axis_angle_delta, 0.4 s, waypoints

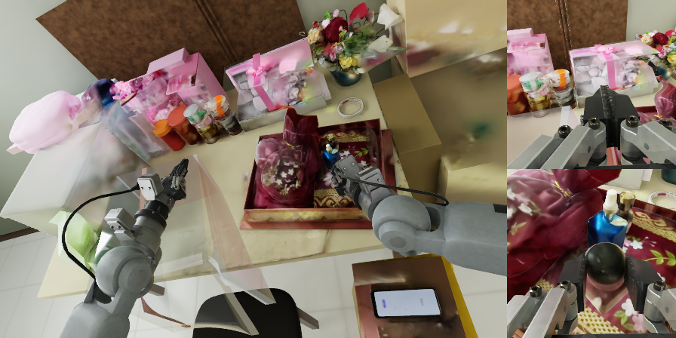R 631 12 151, 82 29 -50, 34 -94 0, 32. L 619 359 360, 95 -21 -22, -21 -98 0, 0. Camera 147 -38 862, 59 32 -75, -2 -92 -40

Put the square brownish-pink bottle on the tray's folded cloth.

right position: -0.2 2.1 -4.2; rotation: -0.44 0.58 0.69 0.1; gripper: 0.0
left position: -3.8 12.0 0.1; rotation: 0.07 -0.51 -0.86 2.5
